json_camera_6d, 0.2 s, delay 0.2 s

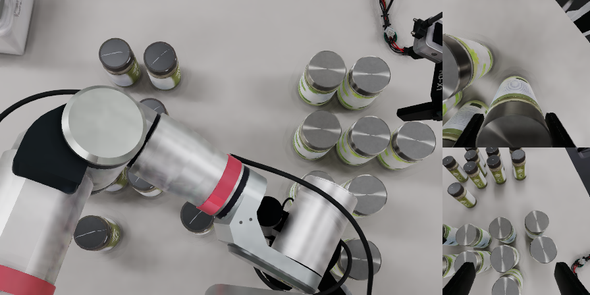R 269 -90 751, -64 8 77, 26 -92 31, 87. L 117 169 839, 8 29 95, -80 60 -11, 66. Camera 967, 0 -19 -98
{"right": {"position": [0.269, -0.090, 0.751], "rotation": [-0.725, -0.393, -0.566, 0.257, -0.917, 0.306], "gripper": 0.087}, "left": {"position": [0.117, 0.169, 0.839], "rotation": [0.601, 0.749, -0.279, -0.795, 0.595, -0.115], "gripper": 0.066}}

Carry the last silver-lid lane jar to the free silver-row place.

{"right": {"position": [0.269, -0.090, 0.751], "rotation": [-0.725, -0.392, -0.566, 0.257, -0.917, 0.306], "gripper": 0.088}, "left": {"position": [0.135, 0.168, 0.846], "rotation": [0.671, 0.689, -0.272, -0.736, 0.664, -0.132], "gripper": 0.052}}
